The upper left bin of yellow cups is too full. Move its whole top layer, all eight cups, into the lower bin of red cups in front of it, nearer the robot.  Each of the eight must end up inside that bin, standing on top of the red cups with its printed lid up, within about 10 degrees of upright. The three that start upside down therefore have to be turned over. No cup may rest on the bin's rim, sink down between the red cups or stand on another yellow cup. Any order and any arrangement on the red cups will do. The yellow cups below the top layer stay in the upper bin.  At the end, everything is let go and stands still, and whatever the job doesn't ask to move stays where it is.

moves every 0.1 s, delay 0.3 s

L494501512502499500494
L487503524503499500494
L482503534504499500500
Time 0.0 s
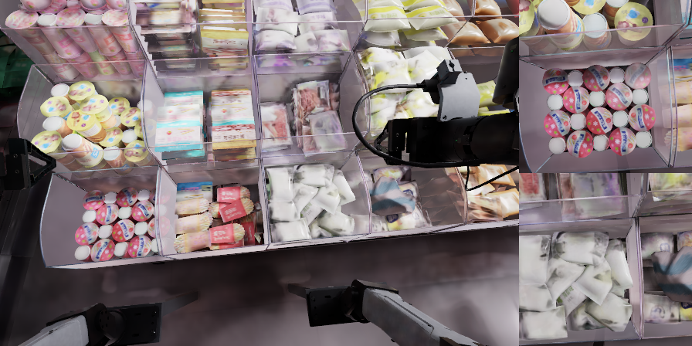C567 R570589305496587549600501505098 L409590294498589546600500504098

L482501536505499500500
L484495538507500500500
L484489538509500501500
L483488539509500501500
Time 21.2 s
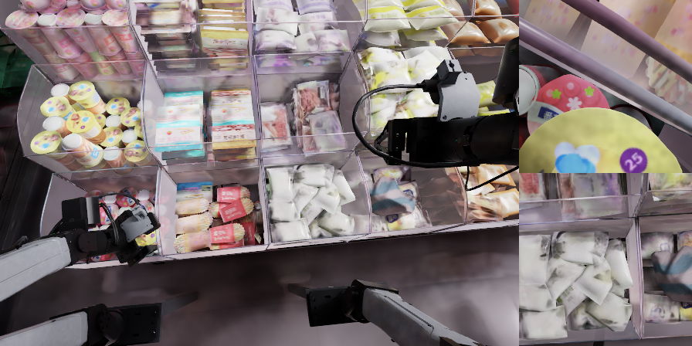C567 R570589305496587549600501505098 L432676279539589525557499418084

L488464515506499502500
L485453519510497503500
L481446535512490504500
L477445547513483505500
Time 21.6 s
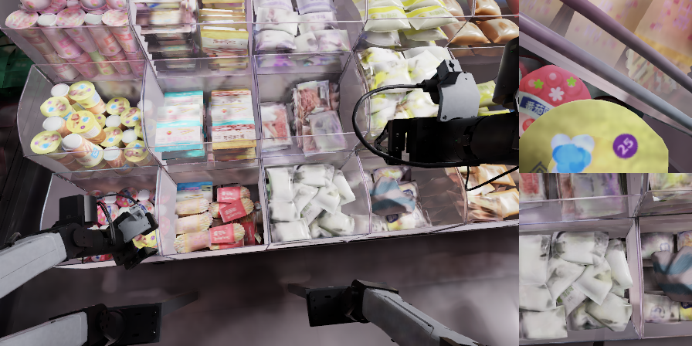C567 R570589305496587549600501505098 L432672275541590516557488419084

L475447554510477504500
L474449554508473504500
L474450555507472503500
L474450553506471503500
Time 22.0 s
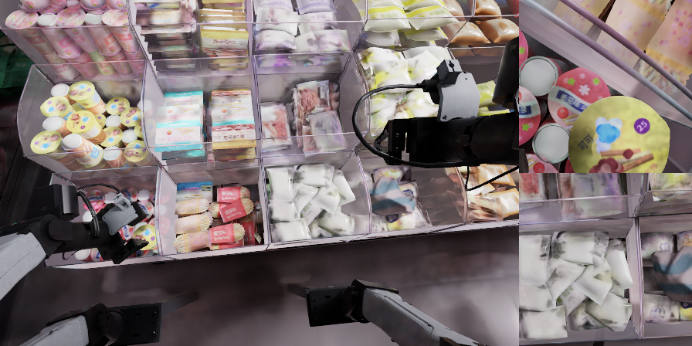C567 R570589305496587549600501505098 L428660281538589524564493424084

L475452551504470502500
L475452551504470502500
L477453550505471502500
L477454549505471502500
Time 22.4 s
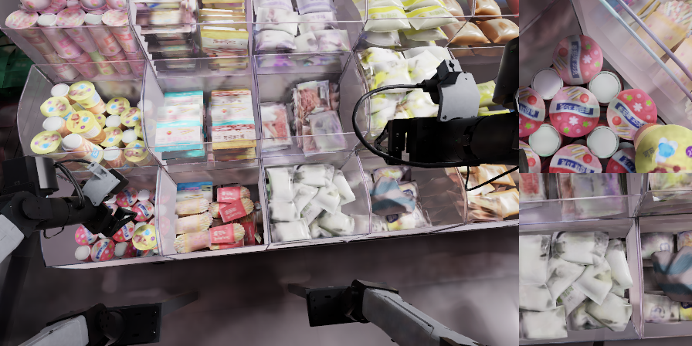C567 R570589305496587549600501505098 L421647295528590534582496443084

L478459546505471502500
L478462544505470503500
L480467540505470503500
L480469539506470503500
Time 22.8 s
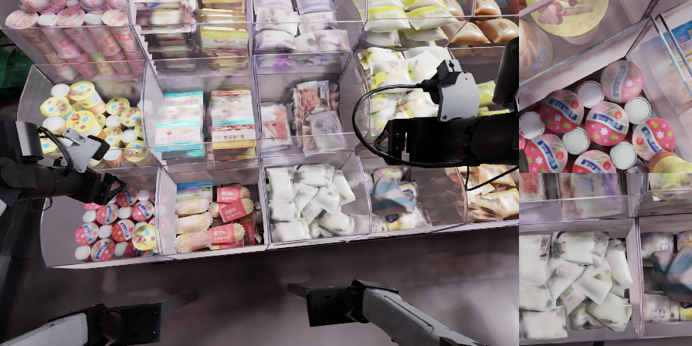C567 R570589305496587549600501505098 L415637308517590540594497467084

L480473537506470503500
L480475535506470503500
L481477534506470503500
L482477533507470503500
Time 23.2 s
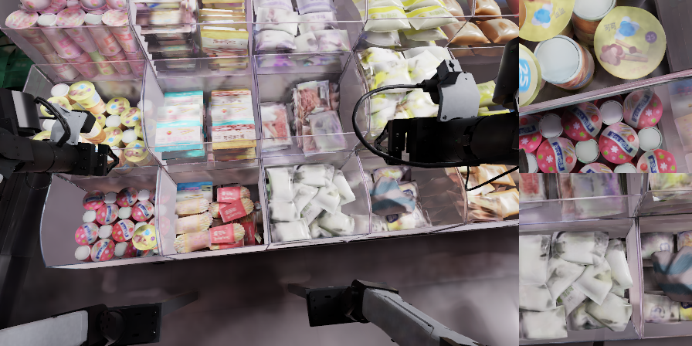C567 R570589305496587549600501505098 L411631318505591542600498493084

L482478532507469504500
L482479531507469504500
L481479532508469504500
L480479531508470504500
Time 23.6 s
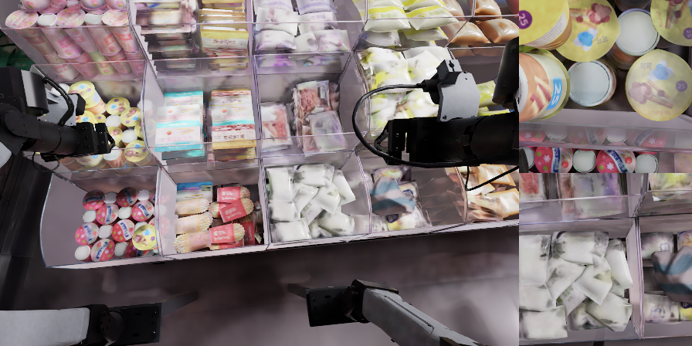C567 R570589305496587549600501505098 L407630326493591540598499520084

L478480531508471504500
L477482530509474504500
L479483528509478505500
L484483520508485504500
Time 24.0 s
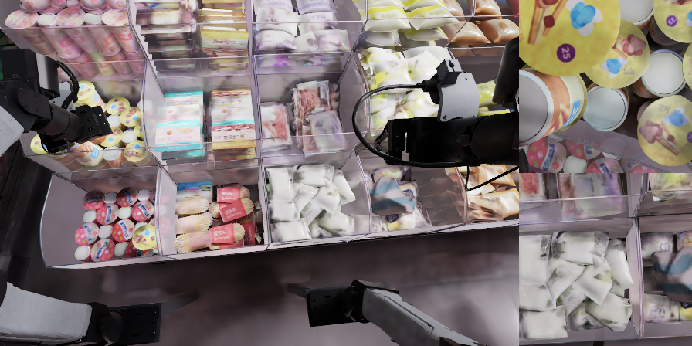C567 R570589305496587549600501505098 L403629333481592535589501546084

L485483517508490504500
L485483516508493504500
L484485516507495504500
L485486516507496504500
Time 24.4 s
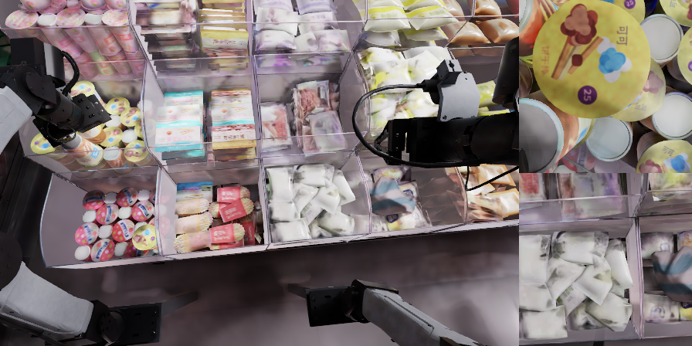C567 R570589305496587549600501505098 L399630338473591532579502561084

L484486516507496504500
L482485516507496504500
L482484517507496504500
L485483516507496504500
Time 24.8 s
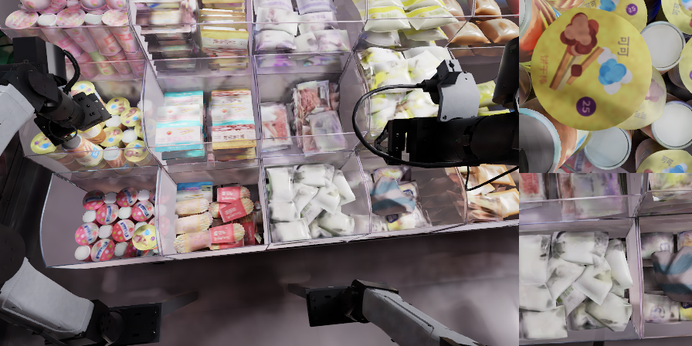C567 R570589305496587549600501505098 L398631339473591531578502563084

L487482514507497504500
L489482512507497504500
L490482511507497504500
L490482511507497504500
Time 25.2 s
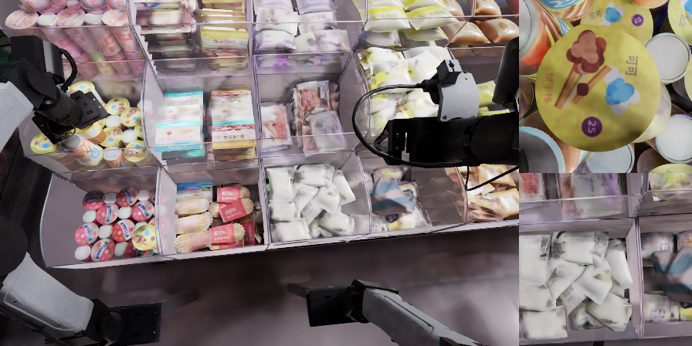C567 R570589305496587549600501505098 L396632341472591531577502564084

L490482511507497504500
L491485509506498504500
L493490506504498503500
L496494502
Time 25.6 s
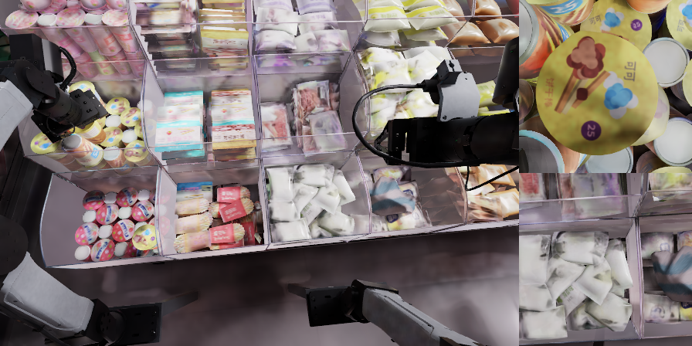C567 R570589305496587549600501505098 L395630342471590532577501564084

L499496502
L500498501
hold
hold
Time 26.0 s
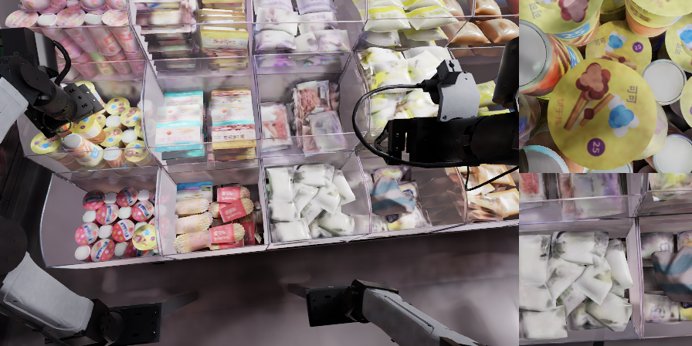C567 R570589305496587549600501505098 L393628343468588535575501566084

hold
L496508502
L492515503
L492520500
L494528496495501499500
L497532495494502498500
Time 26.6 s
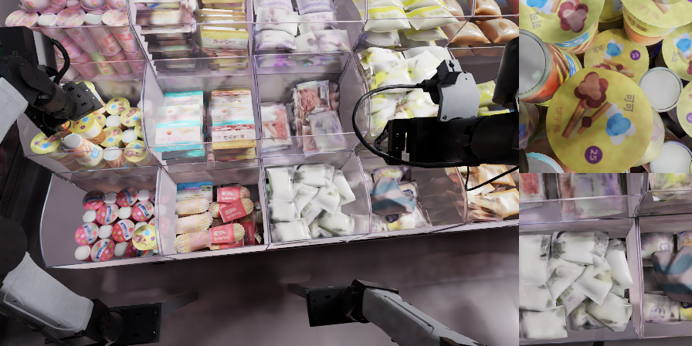C567 R570589305496587549600501505098 L392627345467587538575499566084

L499533496493503498500
L500530494493503498500
L502528495493503498500
L502527496494503498500
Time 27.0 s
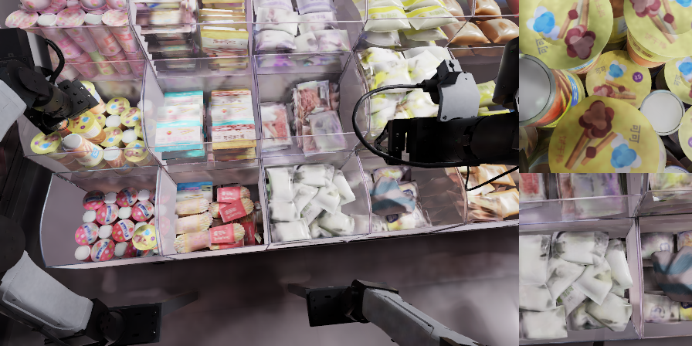C567 R570589305496587549600501505098 L388629347466585540573498568084

L502527496494503498500
L502526496494503498500
L502526495493503498500
L503524495493503498500
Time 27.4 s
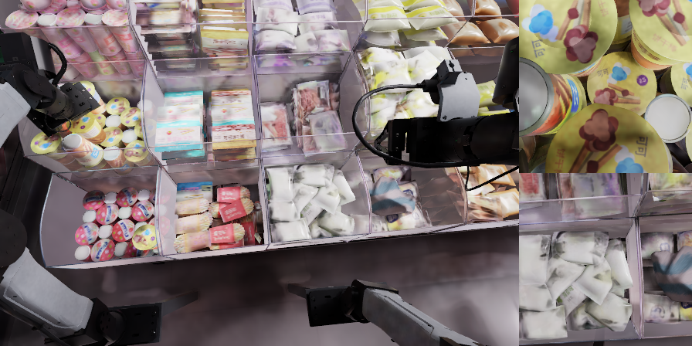C567 R570589305496587549600501505098 L388631348465585540573498568084

L504521495494503498500
L504517495495503498500
L504515495495503498500
L504515495495503498500
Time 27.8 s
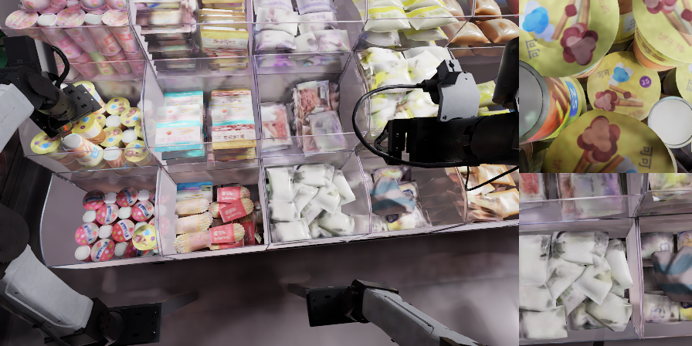C567 R570589305496587549600501505098 L387634349466586538573499568084

L504515495495503498500
L503514495496503498500
L503512495496502499500
L502508495497502499500
L501505497
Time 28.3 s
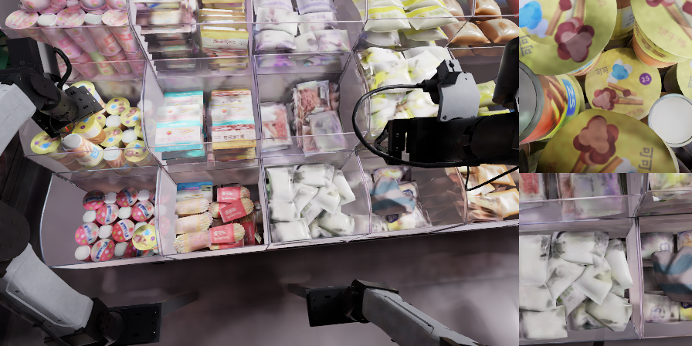C567 R570589305496587549600501505098 L387635349467586538574499567084

L501502498
hold
hold
hold
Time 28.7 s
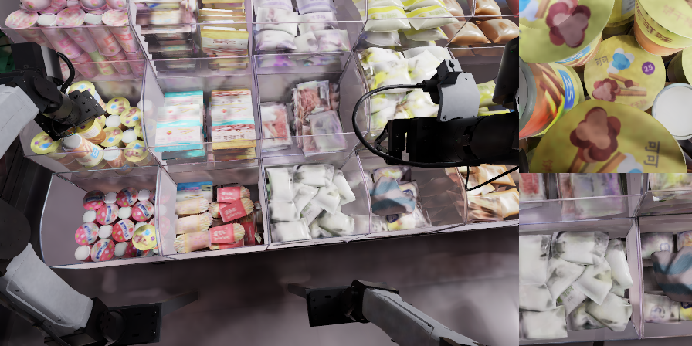C567 R570589305496587549600501505098 L388638348468588536575500566084

L500500499500499500468
L500500499500499500468
L500500500500499500485
L500499500500499500487
L500499500500499500487
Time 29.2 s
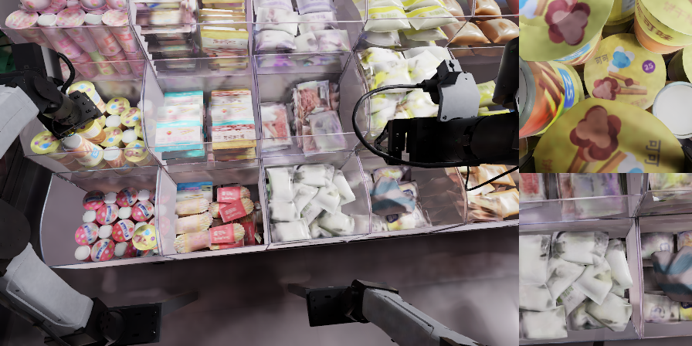C567 R570589305496587549600501505098 L388638347469588536576500566067

L500500500500499500487
L499485502
L499470504500501500490
L499456506503507501490
L498446509507514501490
L500446507506520501490
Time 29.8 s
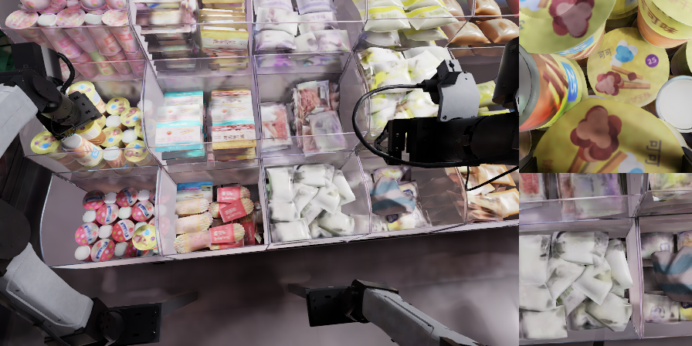C567 R570589305496587549600501505098 L388637346469589533575502566066

L501443507507525501490
L507441507509527501490
L511441504509529501490
L511449504510522502490
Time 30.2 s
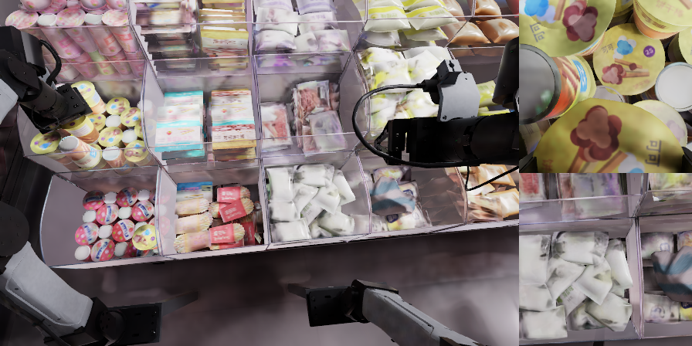C567 R570589305496587549600501505098 L388630345474591532582503557066

L508455506511515502490
L505462506510508502490
L503467506509505502490
L501467505509503502490
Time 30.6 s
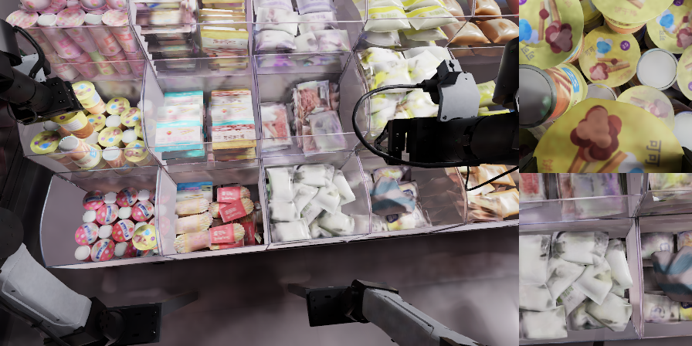C567 R570589305496587549600501505098 L390623344483592536592502538066

L501468505509503502490
L501472504508502501490
L500479502506501501490
L500490501503500501490
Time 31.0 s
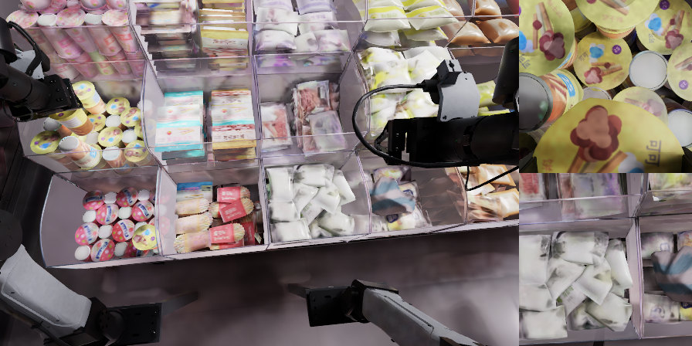C567 R570589305496587549600501505098 L390619345485590540594501534066

hold
L499503502
L499503502
L499504502
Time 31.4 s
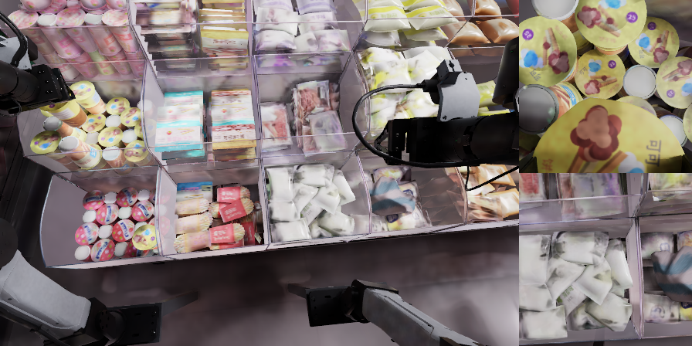C567 R570589305496587549600501505098 L391613346484588545594500533066

L499503501
L500504501
L500504501
L500504501
L500504501
L500504501
L507502487499506499490
L514499474499513499490
L514499473498512499490
L518490470501515500490
L523489467502518500490
L520495470500515499490
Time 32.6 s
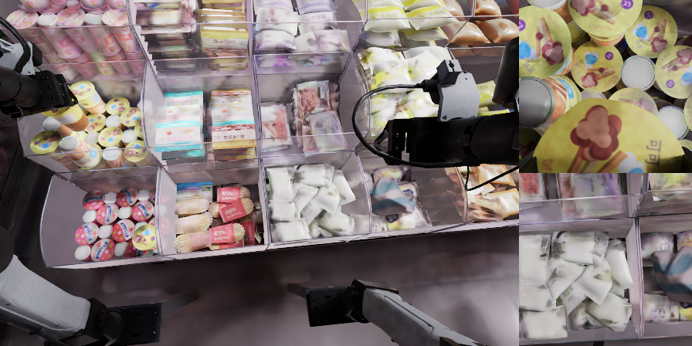C567 R570589305496587549600501505098 L392614343487589545596500528066

L523496471500517499490
L526500468499520499490
L522502472499517499490
L525501470500518499490
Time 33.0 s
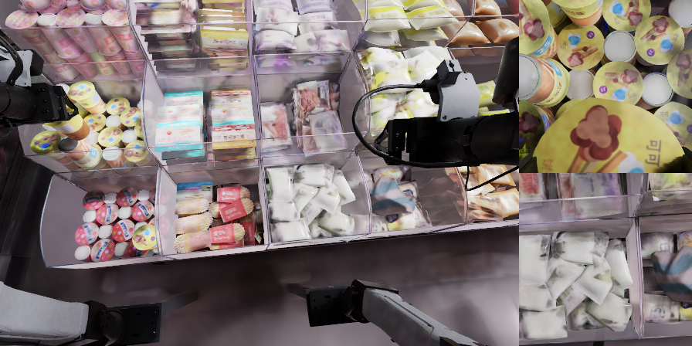C567 R570589305496587549600501505098 L397611334493588548599500515066

L528504466500520499490
L524505472499517499490
L525509472500519499490
L527516469500522498490
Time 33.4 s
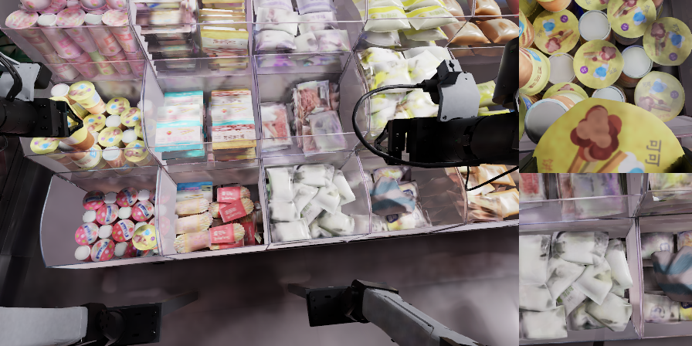C567 R570589305496587549600501505098 L403611326500588548600500499066

L523516473499518498490
L523518477500520498490
L525524477500523499490
L521523479499519498490
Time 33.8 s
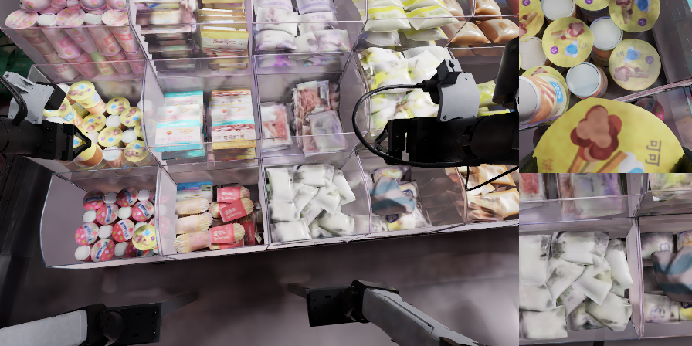C567 R570589305496587549600501505098 L409614317508588547598500483066

L521527481500520498490
L521531483501521498490
L519527483499518498490
L519530484499519498490
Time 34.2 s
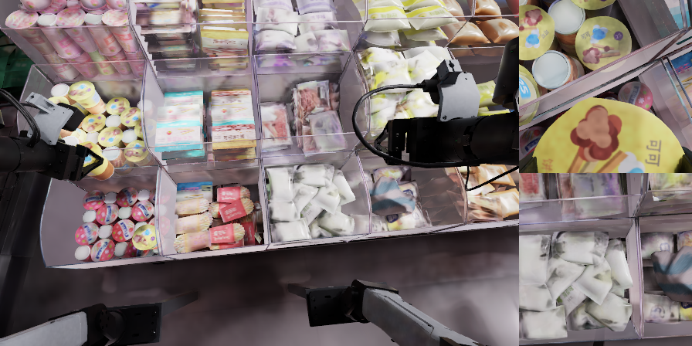C567 R570589305496587549600501505098 L413620312516588544594500466066

L520533486501520498490
L518530485499517497490
L519532484498518497490
L521535486499520497490
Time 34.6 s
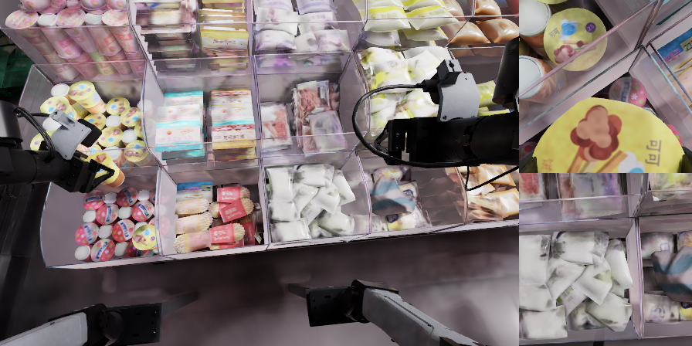C567 R570589305496587549600501505098 L417628310522588542587501451066

L519533486498517497490
L521538484497517496490
L522541485498519496490
L520536484496516496490
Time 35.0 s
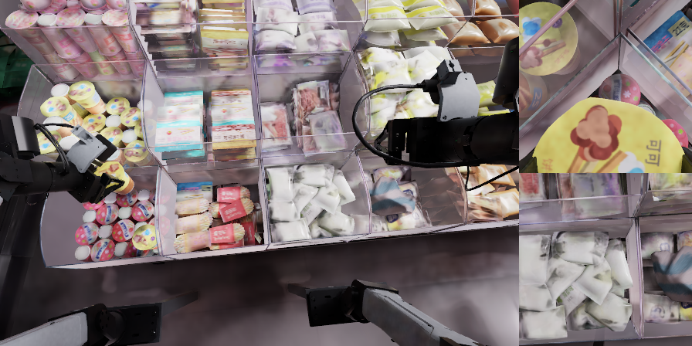C567 R570589305496587549600501505098 L420637307528588539579502438066

L520539483495514496490
L519541486498512497490
L518535485497510496490
L517540483494507496490
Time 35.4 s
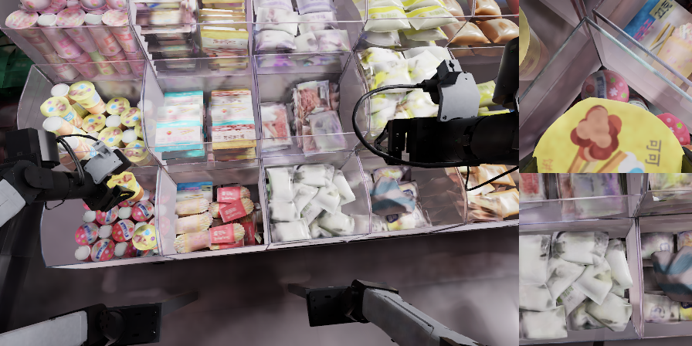C567 R570589305496587549600501505098 L422646306533588535570502428066

L515540488496505496490
L515536486495504495490
L515535482494504495490
L514530486496503496490
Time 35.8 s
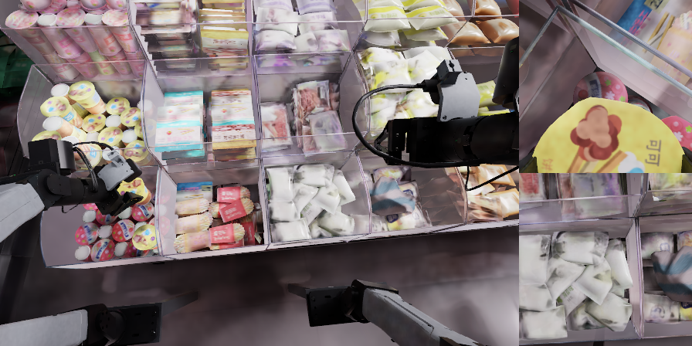C567 R570589305496587549600501505098 L424657307534587535564505424066

L514530486496503496490
L514528484494503495490
L512524485494502495490
L512520486495502496490
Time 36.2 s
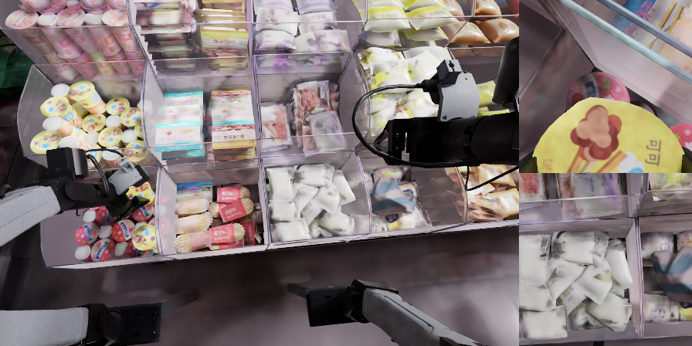C567 R570589305496587549600501505098 L425665306535587534564505423066

L512518486496502496490
L512517486495502496490
L512518486495502495490
L512518486495502496490
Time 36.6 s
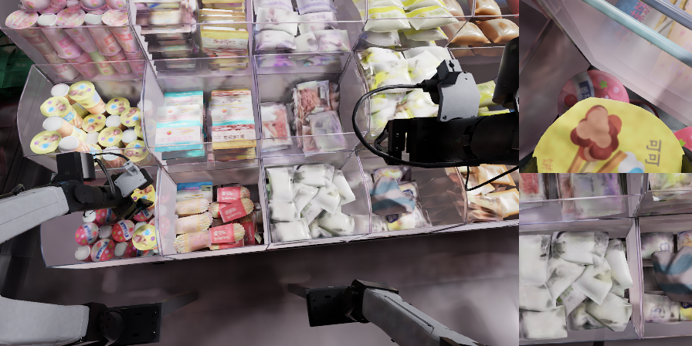C567 R570589305496587549600501505098 L425670307535588533563504423066

L512515485495502496490
L512512484495502496490
L511510485495502496490
L511510485495502496490
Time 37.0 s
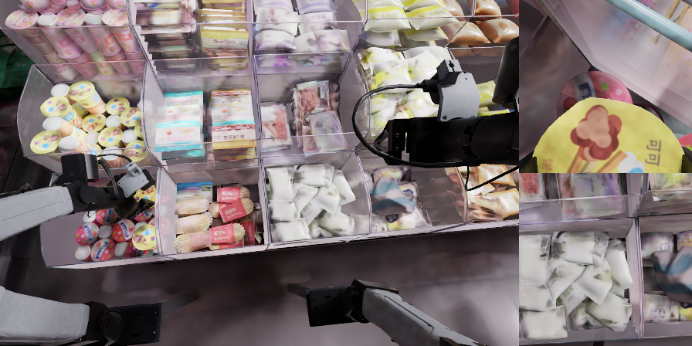C567 R570589305496587549600501505098 L426673307535588533563504423066

L511509485495502496490
L511508485495501496490
L509507488496501496490
L506505492497501497490
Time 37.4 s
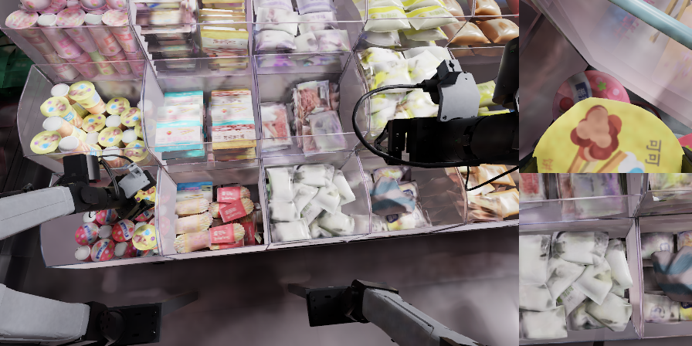C567 R570589305496587549600501505098 L426674307535588532563503422066

L504504493498500498490
L503504494
L502503495
L501503496
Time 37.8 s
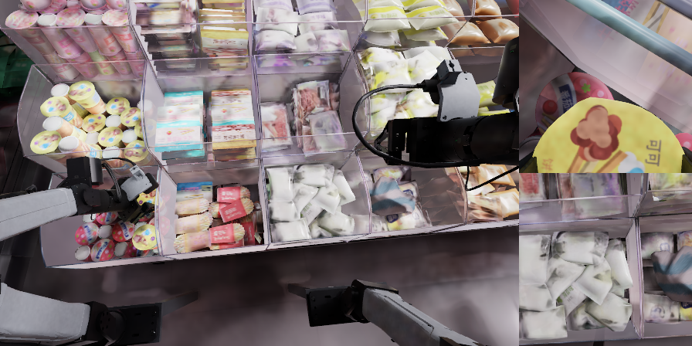C567 R570589305496587549600501505098 L428675305538587531562501422066

L501503496
L501503496
L501502497
L500502497
L500502497
L500502497
L500502497
L500502497
L500502497
L500502497
L500502497
L500502497
L500502497499500500520
L500502497499500500520
L500501499499500500513
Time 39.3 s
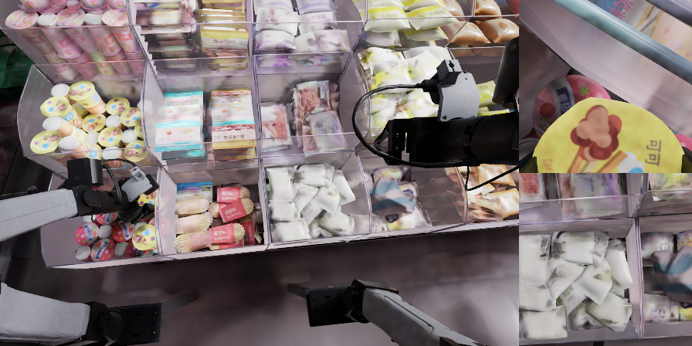C567 R570589305496587549600501505098 L428675304539587530562500421066

L497494508
L497493510503500501500
L497493510503500501500
L495489512504500501500
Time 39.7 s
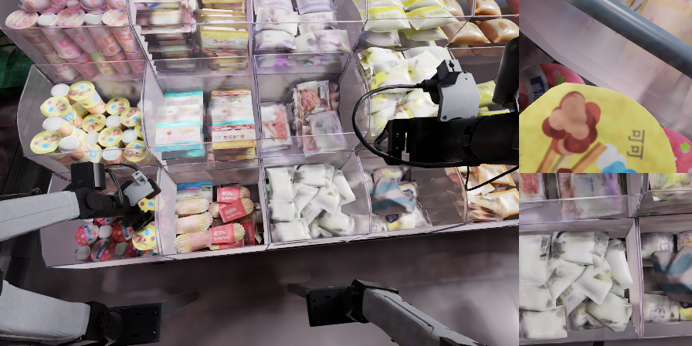C567 R570589305496587549600501505098 L429677301540588527562496421084

L494485513503500501500
L492478512503500501500
L491472511504500501500
L487459509507497502500
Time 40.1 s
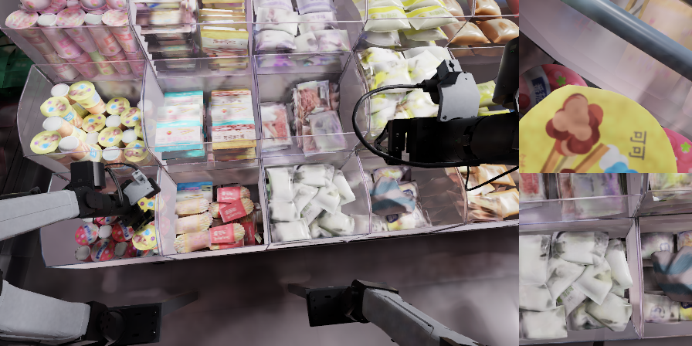C567 R570589305496587549600501505098 L429677301540588526562495421084

L484449508509494502500
L480446512511487502500
L478449517512481502500
L476454519510476501500
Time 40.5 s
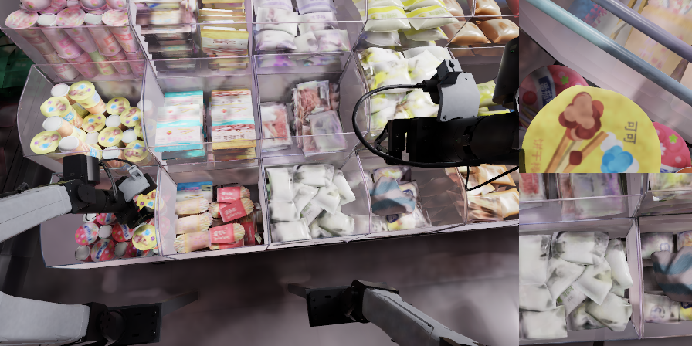C567 R570589305496587549600501505098 L428669301540588525563493422084

L475458518508474501500
L473459519507472501500
L473458520507472501500
L471457521508471501500
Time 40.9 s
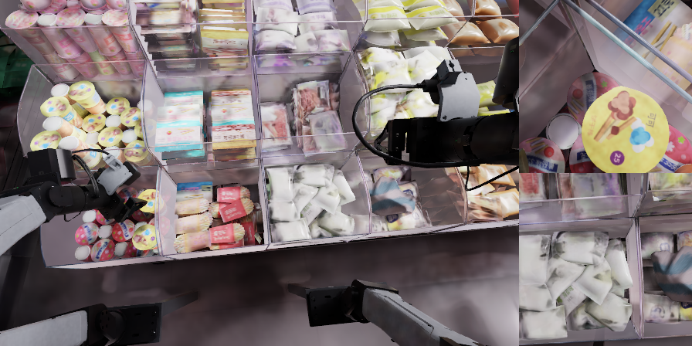C567 R570589305496587549600501505098 L424655305534585540574502433084

L471456520508470501500
L471458521508470501500
L471459523509470501500
L471463525509470501500
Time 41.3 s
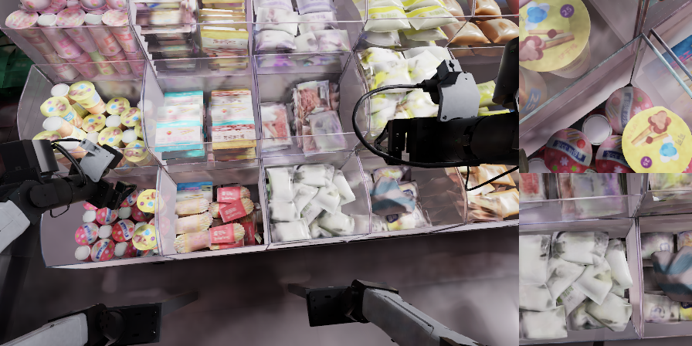C567 R570589305496587549600501505098 L418644310522582552588505454084

L472464528509470502500
L473468533510470502500
L473473536510470502500
L473484537508470501500
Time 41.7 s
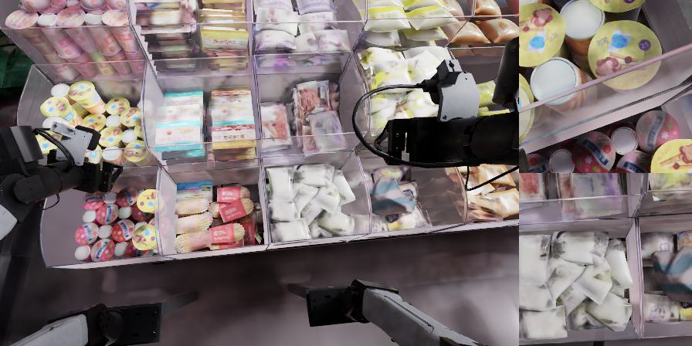C567 R570589305496587549600501505098 L411634316507579561598507480084

L473487538507470501500
L473488541508469502500
L472488542509469502500
L477489529507476502500
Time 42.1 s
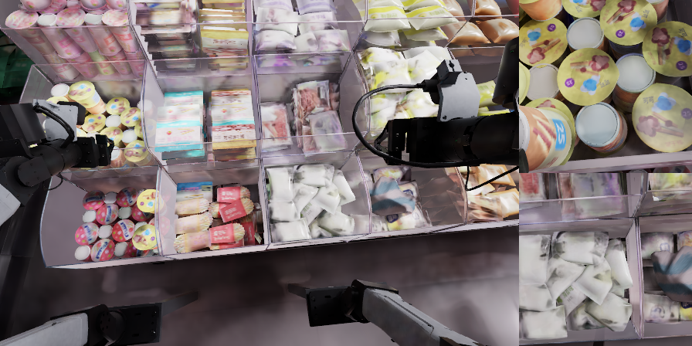C567 R570589305496587549600501505098 L406628328490574567600508506084

L477489529507477502500
L477487534508476503500
L481488529507480503500
L480491528507479503500
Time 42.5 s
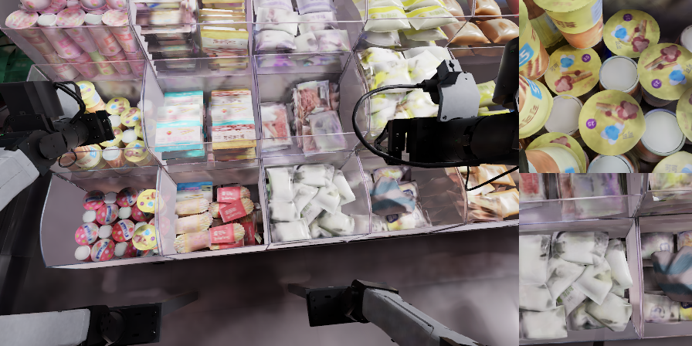C567 R570589305496587549600501505098 L401628339474570566595507530084

L477490532508477503500
L481490527507481503500
L480494526506479502500
L479493529506477502500
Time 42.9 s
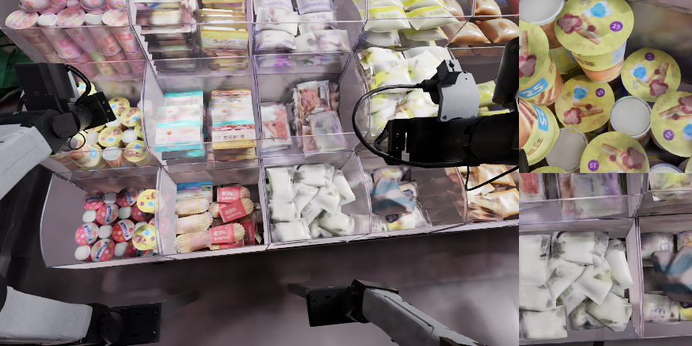C567 R570589305496587549600501505098 L397626352460566564587505549084

L481491526507480503500
L481494522506482503500
L479495519505484503500
L479495521505485503500
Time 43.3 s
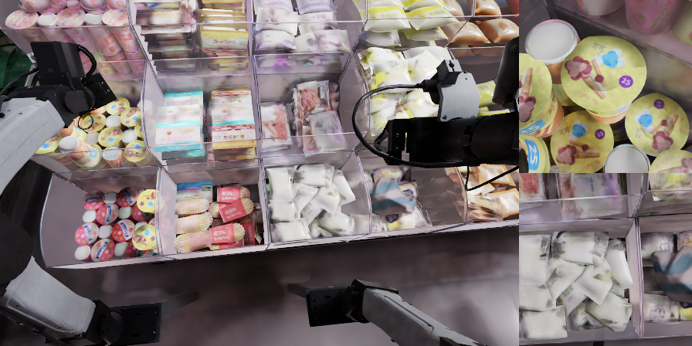C567 R570589305496587549600501505098 L393626361450563559578503563084

L481498515504487503500
L481499511503490503500
L480499507502492503500
L481499505502494503500
